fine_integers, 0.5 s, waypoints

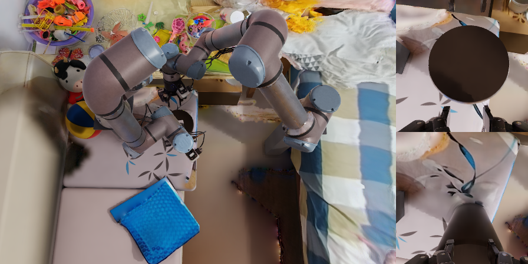R 81 164 584, -40 -2 -92, 17 -98 -5, 48. L -98 131 578, 25 10 -96, 19 -98 -5, 48. Camera -435 43 2004, 26 1 -97, 2 -100 0
8150,16410,58443,-30455,-2823,6350,4823,-9753,13148,57804,-30273,-2826,-3987,4811

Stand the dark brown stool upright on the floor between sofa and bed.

7474,16011,51465,-30469,-2826,6382,4860,-9482,13121,51794,-30273,-2798,-3981,4860
